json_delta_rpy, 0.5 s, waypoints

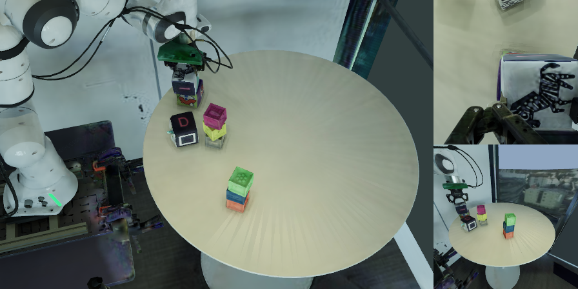R 481 265 135, -1 0 -100, -91 41 1, 68. Camera 324 -791 1216, 14 56 -81, 97 -24 0

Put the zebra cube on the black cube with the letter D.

{"arm": {"position": {"x": -11.0, "y": -34.9, "z": 33.0}, "rotation": {"roll": 0.0, "pitch": -0.2, "yaw": -11.5}, "grip": 0.32}}
